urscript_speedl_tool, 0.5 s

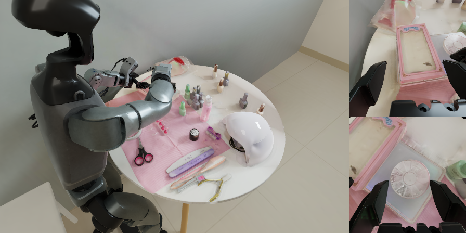R -36 581 670, 8 80 60, 99 2 -15, 58. L -137 561 715, 67 49 56, 64 -1 -76, 81. Camera 626, 0 74 67, 100 0 0

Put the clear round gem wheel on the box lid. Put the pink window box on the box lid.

speedl(in_tool([-0.006, -0.002, 0.008, 0.00, 0.00, 0.00]), a=5) # right
rq_move(92) # right
speedl(in_tool([0.014, -0.039, -0.006, -0.19, 0.06, 0.10]), a=5) # left
rq_move(0) # left
